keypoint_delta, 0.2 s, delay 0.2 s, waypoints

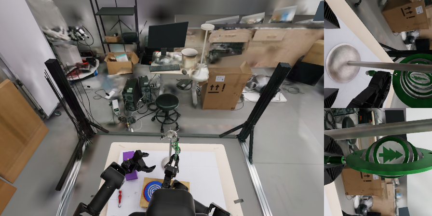R 92 1098 602, 33 4 94, 94 4 -33, 12. L -68 1101 573, 74 49 46, 52 1 -85, 94. Camera 1256, 0 71 71, 100 1 0

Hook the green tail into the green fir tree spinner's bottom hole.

R502507500512496495489492503 L500500500501500500501500500
